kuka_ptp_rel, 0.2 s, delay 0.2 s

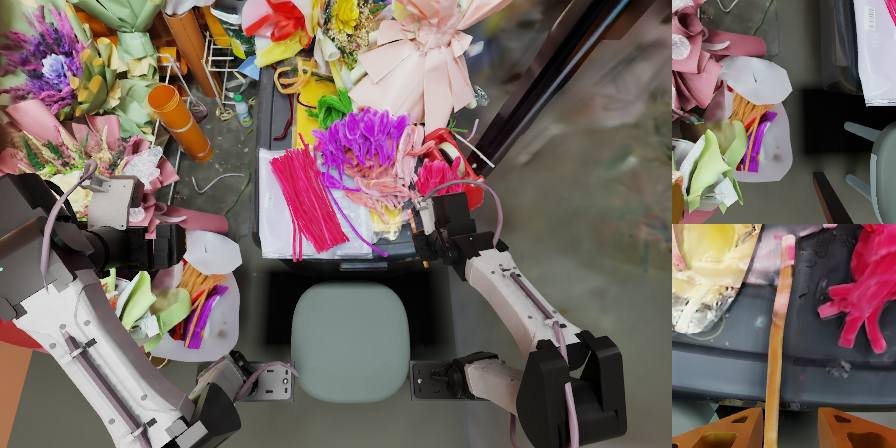R joints 11 82 45 -30 2 -7, 302 -176 73, 39 4 -92, 30 -95 8, 22. L joints 37 76 96 -90 16 35, 225 346 311, 43 -1 -90, -1 -100 0, 94. Camera 43 42 869, 35 -1 -94, 0 -100 1

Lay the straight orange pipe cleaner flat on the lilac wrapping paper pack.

R: PTP_REL {A1 0.20, A2 -0.07, A3 0.15, A4 -0.04, A5 0.26, A6 0.20}
R: GRIP(21.8)
